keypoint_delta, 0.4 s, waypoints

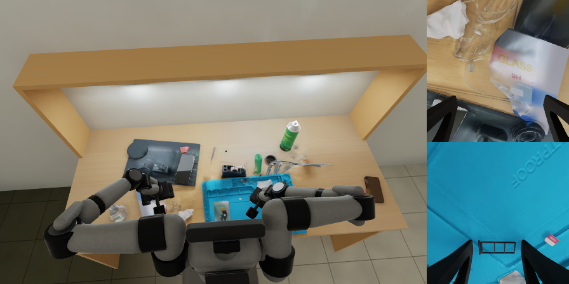R 209 1159 404, 0 100 -1, -79 0 62, 48. L -246 1044 393, -1 100 0, -96 -1 -29, 86. Camera 1174, -1 83 55, 100 1 0

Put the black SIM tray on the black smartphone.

R500500500496500503504500497 L455495506500501491507500499
